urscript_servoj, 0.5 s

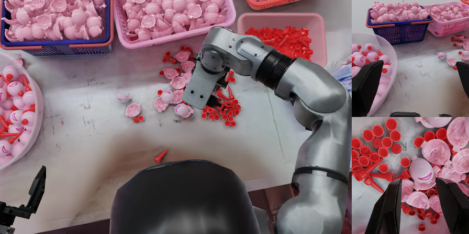R joints -84 -41 77 24 -4 -15 75, 288 -85 50, -12 7 -99, 61 79 -2, 34. L joints 12 18 78 -42 -22 50 -83, 155 280 189, 89 -36 -28, -37 -93 2, 82. Camera 114 10 725, 16 -2 -99, -15 -99 0
servoj([-1.4578, -0.7072, 1.3462, 0.4166, -0.0697, -0.2595, 1.3085]) # right
rq_move(148) # right
servoj([0.2053, 0.3222, 1.3542, -0.7354, -0.3866, 0.8729, -1.4534]) # left
rq_move(0) # left

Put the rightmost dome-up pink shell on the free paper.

servoj([-1.4180, -0.6182, 1.3745, 0.5444, -0.1218, -0.2884, 1.2272]) # right
rq_move(146) # right
